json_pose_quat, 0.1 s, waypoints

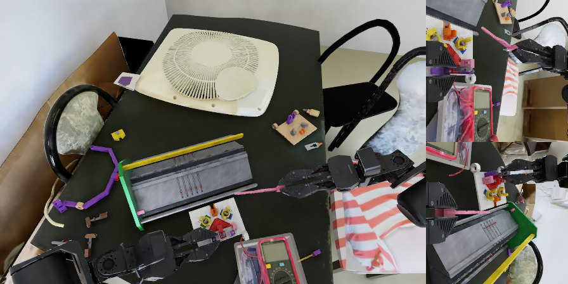R 389 -150 149, 9 88 -48, 99 -2 15, 12. L 285 62 125, 25 -83 -49, -97 -19 -17, 11. Camera 142 78 750, 57 -8 -82, -13 -99 0
{"right": {"position": [0.389, -0.150, 0.149], "rotation": [0.310, -0.586, -0.628, -0.408], "gripper": 0.012}, "left": {"position": [0.285, 0.062, 0.125], "rotation": [0.261, 0.639, -0.581, 0.432], "gripper": 0.011}}

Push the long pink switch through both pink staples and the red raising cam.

{"right": {"position": [0.367, -0.147, 0.143], "rotation": [0.324, -0.549, -0.664, -0.390], "gripper": 0.000}, "left": {"position": [0.285, 0.062, 0.126], "rotation": [0.260, 0.639, -0.580, 0.433], "gripper": 0.000}}
